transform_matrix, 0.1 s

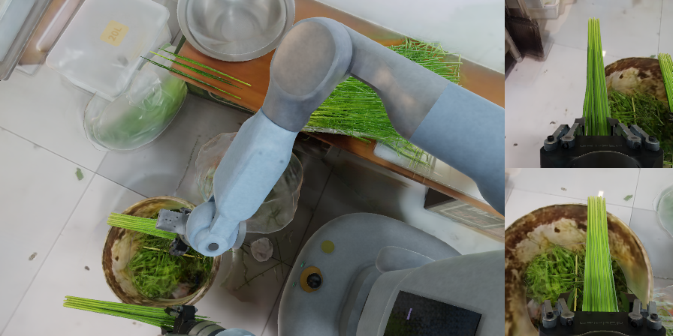R 518 33 66, 39 14 -91, 23 -97 -6, 69. L 432 206 160, 55 16 -82, 27 -96 -1, 31. Camera 311 8 1010, 10 -22 -97, -91 -42 0
right matrix: 0.890 0.228 0.394 0.518 0.185 -0.972 0.145 0.033 0.416 -0.056 -0.908 0.066; gripper: 0.069
left matrix: 0.792 0.267 0.549 0.432 0.216 -0.964 0.158 0.206 0.571 -0.007 -0.821 0.160; gripper: 0.031

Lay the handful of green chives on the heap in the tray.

right matrix: 0.889 0.228 0.397 0.523 0.186 -0.972 0.141 0.033 0.418 -0.052 -0.907 0.049; gripper: 0.066
left matrix: 0.793 0.266 0.548 0.431 0.215 -0.964 0.157 0.205 0.570 -0.007 -0.821 0.160; gripper: 0.022
